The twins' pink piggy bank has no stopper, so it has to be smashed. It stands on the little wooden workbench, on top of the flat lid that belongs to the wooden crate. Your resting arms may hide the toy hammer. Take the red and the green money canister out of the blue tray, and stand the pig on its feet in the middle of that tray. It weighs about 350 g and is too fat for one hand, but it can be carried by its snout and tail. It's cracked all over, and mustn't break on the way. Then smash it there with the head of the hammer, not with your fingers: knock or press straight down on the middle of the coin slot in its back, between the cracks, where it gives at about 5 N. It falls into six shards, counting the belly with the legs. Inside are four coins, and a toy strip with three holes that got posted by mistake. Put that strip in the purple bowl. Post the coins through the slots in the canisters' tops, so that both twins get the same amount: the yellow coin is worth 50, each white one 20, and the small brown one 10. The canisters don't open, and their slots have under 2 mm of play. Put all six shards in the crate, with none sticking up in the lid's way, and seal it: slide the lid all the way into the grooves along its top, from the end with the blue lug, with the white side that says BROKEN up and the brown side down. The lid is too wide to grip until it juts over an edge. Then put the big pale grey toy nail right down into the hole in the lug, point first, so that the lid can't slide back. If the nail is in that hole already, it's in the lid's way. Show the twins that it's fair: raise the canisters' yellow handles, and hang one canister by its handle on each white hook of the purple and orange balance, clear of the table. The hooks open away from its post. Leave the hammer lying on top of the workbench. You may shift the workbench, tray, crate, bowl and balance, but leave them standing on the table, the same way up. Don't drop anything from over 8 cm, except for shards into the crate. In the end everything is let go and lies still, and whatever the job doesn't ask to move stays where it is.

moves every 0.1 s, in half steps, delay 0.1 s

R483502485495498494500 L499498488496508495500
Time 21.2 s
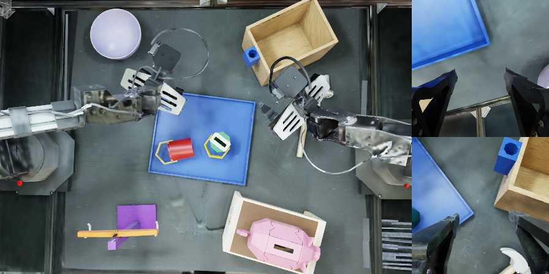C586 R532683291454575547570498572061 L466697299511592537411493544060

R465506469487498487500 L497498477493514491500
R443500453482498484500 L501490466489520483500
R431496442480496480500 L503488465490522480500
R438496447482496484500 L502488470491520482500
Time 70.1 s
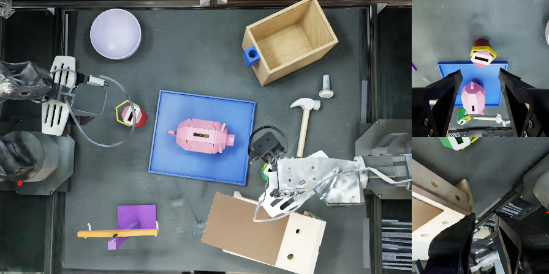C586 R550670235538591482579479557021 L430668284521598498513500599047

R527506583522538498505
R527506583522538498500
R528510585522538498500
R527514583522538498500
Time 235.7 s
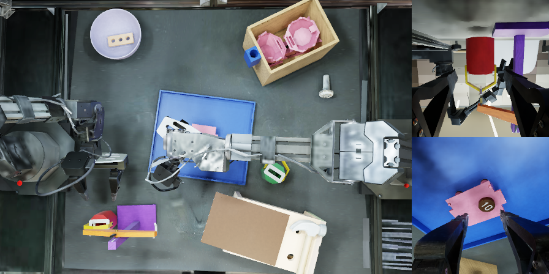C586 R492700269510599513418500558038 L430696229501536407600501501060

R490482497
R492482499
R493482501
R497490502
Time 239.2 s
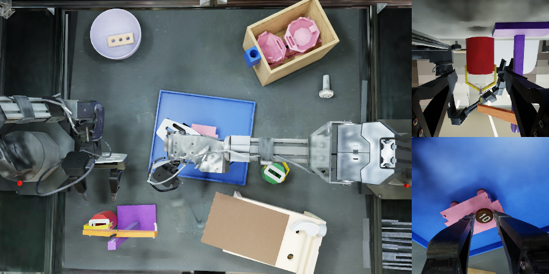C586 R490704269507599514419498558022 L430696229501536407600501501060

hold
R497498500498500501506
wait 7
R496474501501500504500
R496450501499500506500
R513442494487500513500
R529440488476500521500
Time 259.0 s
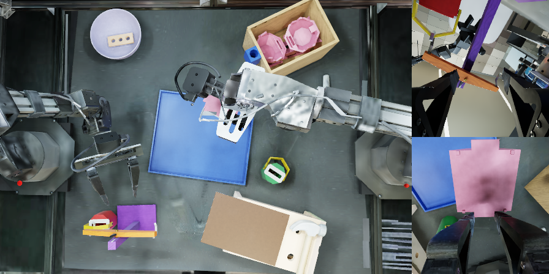C586 R516672279502600501543498590023 L446682230528507404586542528056

R549488553500530500490 L530498502484484515500
R550492557500530500490 L528498501484484515494
R551496559500532500490 L533498500482482516494
R545496554501530502490 L526500497484486515500
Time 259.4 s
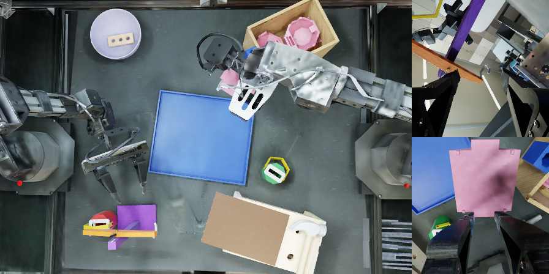C586 R523670287502600501556498583023 L451682231537501407579552532053

R546496555501530502490 L526500497482486516500
R551500559500532500490 L530500499481484518500
R548500554500530500490 L526500497484486515500
R550500557500532500490 L527500499484484515500
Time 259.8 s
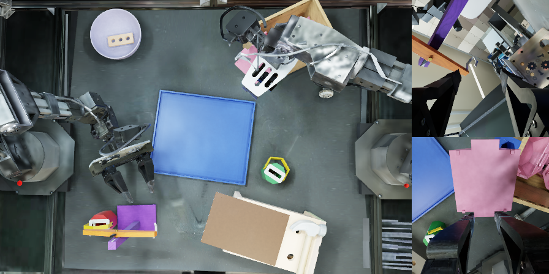C586 R531670297503600500571498570023 L457682231548495412568565534050

R550498557501532502490 L529500498481482518500
R546498553501528502490 L524500499484484515500
R546500553500530500490 L529500498482484516495
R549498556500532500490 L537500502478480520495
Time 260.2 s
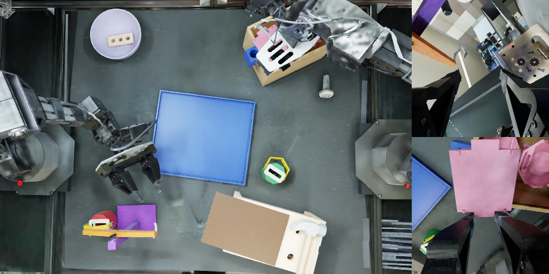C586 R539670306502600500582498558023 L463682231558492419558575533049

R543500548500528500490 L541500501476478524495
R538502539500522500490 L541500501476476524500
R523502525500514500490 L542498502477476523500
R515504519500510500490 L542494502479476522500
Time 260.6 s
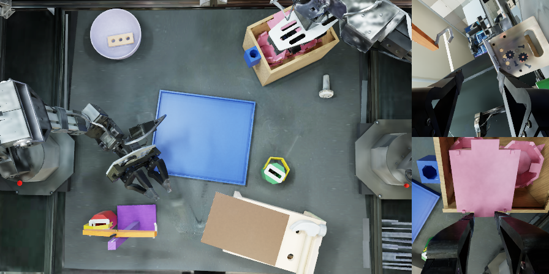C586 R545670314502600500589498546023 L470681231570490429541587528043

R508504514500508500490 L544494501479476522500
R506504508 L542494502479476522500
R505502506 L547492504478476520495
R505504506 L548490503476476519495
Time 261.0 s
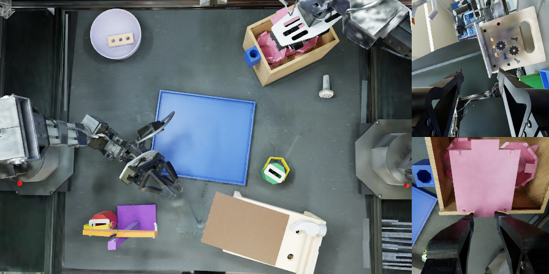C586 R545670315502600500590498544023 L478681232581492442523595519042

R503502508 L548490503478476520495
R502504506 L550486502479476519500
R502502506 L550486502481476518500
R501502504 L546484497483480514500
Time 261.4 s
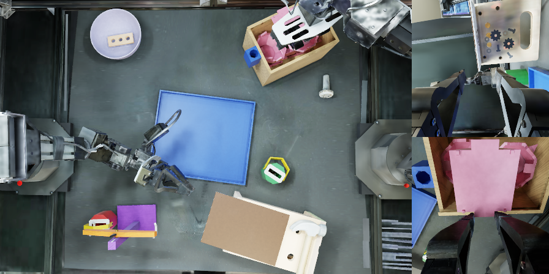C586 R546670316502600500590498543023 L486681232590498457506600507037

L538484493485484510500
L527486489491490505500
L520486484
L518486481
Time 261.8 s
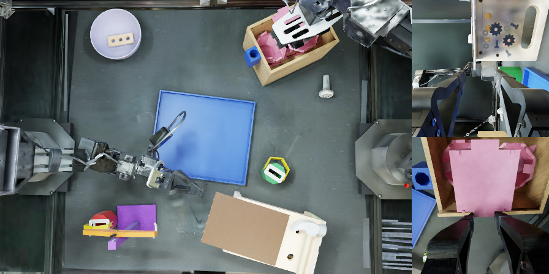C586 R546670316502600500591498542023 L491681231594502465497600499037

L515488480499500498500
L510490484
L509488483
L511482481
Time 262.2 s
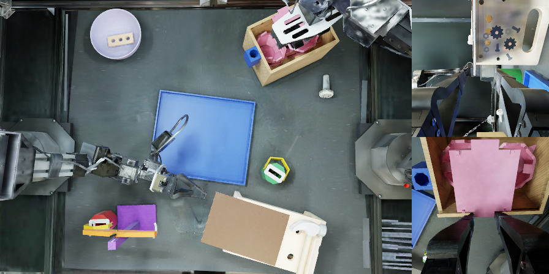C586 R546671316502600500591498542023 L493681229594502467497600498037

L509484483
L507482487501504494500
L507480492502502493500
L505482493501502494500
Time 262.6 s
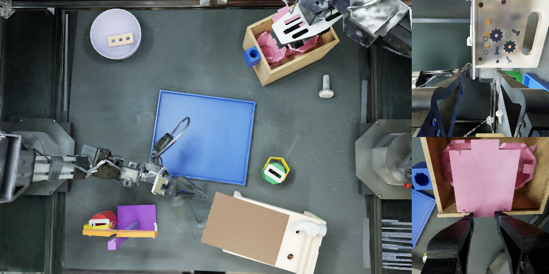C586 R546671316502600500591498542023 L494681228594503466496600498037

L505482496501502494500
L503484495501502494500
L504484492
L502490496
L500496497
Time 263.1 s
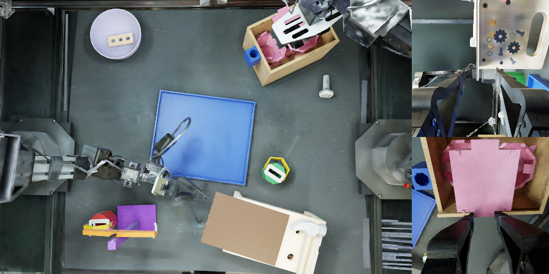C586 R546671316502600500591498542023 L494680228594501466498600498037

hold
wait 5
R500504500
R500508500
R501514502
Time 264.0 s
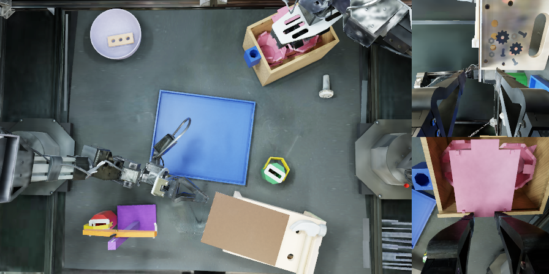C586 R546671316502600500591498542023 L494679227594501466499600498037

R502520499
R506522495
R508522494
R508526494
